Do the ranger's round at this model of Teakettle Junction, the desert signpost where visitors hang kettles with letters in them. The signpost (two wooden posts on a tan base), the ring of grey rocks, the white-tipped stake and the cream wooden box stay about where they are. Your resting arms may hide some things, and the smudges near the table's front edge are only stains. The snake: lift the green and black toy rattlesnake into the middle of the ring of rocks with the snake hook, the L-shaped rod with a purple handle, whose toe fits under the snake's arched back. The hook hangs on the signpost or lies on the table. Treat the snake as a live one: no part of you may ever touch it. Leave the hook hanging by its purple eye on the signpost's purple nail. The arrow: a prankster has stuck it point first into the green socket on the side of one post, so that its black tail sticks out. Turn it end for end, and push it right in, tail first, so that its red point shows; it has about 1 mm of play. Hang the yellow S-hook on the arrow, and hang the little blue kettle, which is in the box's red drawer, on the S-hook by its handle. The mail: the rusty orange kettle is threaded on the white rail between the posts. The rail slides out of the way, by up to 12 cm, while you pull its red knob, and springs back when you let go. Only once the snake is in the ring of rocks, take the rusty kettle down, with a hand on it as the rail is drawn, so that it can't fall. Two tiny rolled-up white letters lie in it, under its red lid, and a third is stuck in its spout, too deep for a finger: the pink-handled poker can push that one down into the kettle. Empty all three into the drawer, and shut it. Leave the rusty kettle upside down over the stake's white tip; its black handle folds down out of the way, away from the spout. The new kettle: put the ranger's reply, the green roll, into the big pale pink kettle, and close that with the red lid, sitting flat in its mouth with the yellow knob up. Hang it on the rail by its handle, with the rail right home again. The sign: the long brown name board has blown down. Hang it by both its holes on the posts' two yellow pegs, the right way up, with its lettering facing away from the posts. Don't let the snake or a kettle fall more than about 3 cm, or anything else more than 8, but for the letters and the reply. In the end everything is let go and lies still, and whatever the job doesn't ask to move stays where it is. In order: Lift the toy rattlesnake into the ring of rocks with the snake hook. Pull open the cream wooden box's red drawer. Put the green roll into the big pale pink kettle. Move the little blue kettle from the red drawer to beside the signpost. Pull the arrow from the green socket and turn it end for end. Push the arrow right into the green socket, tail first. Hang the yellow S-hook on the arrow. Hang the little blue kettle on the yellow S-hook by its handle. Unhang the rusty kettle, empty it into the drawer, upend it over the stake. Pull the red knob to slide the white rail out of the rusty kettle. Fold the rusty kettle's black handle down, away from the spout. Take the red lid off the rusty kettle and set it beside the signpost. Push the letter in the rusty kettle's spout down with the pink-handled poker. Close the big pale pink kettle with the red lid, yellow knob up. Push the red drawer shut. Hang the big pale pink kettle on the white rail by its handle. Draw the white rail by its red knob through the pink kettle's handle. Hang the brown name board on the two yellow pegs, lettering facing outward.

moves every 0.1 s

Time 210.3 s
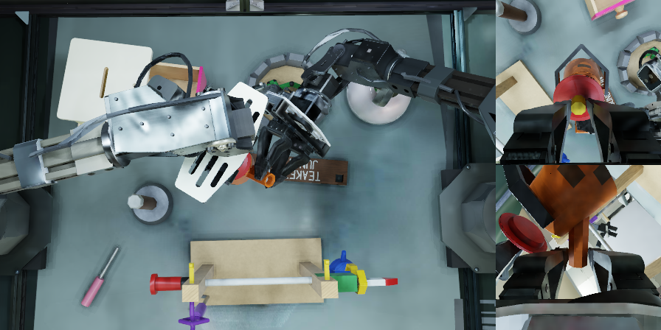C583 R507662262441504419444425536021 L496653270499600499447499416014

R500498529 L502487467
R500498528 L502493471
R499495531 L502503474500502499490
R499492532499500499490 L500514478500502499490
